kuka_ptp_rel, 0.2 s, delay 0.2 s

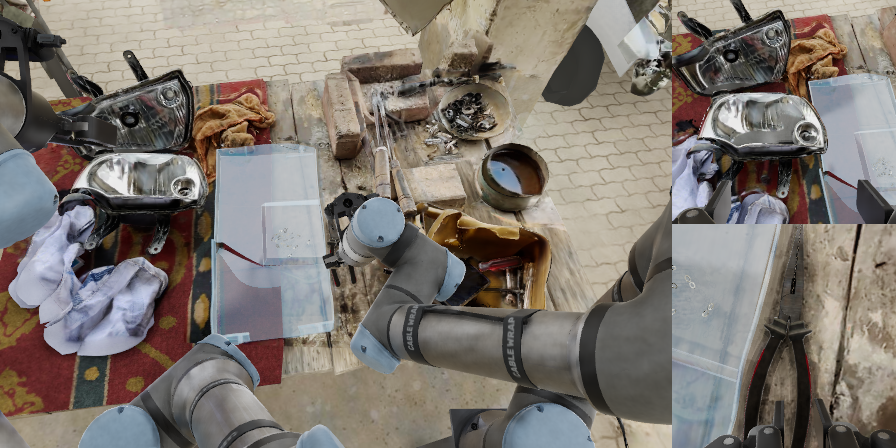R joints -33 -96 -137 -24 81 35, 381 -35 41, 25 9 -96, 35 -94 0, 23. L joints -45 -54 -110 -85 70 42, 377 363 429, 49 0 -87, -2 -100 -1, 88. Camera -38 17 923, 50 -2 -87, -1 -100 2

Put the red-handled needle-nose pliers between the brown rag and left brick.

R: PTP_REL {A1 -0.03, A2 -0.75, A3 -0.19, A4 0.94, A5 0.01, A6 -0.03}
R: GRIP(23.4)
